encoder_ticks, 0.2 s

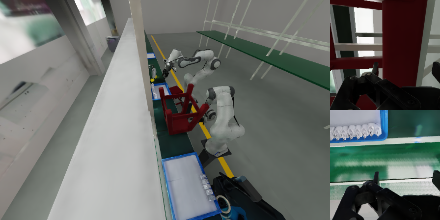R joints -4 -63 -8 -161 -3 126 -8, 346 -441 388, 47 2 -88, 1 100 3, 88. L joints -97 48 -14 -131 72 78 87, 122 34 32, 100 1 2, 2 -1 -100, 88. Camera 562 686 1021, -14 -67 -73, -98 21 0
2001,1328,1959,217,2016,3484,1956,88,939,2597,1891,562,2871,2930,3035,88

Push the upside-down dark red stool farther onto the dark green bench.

2001,1328,1959,217,2016,3484,1956,88,931,2623,1886,630,2803,2899,3069,48
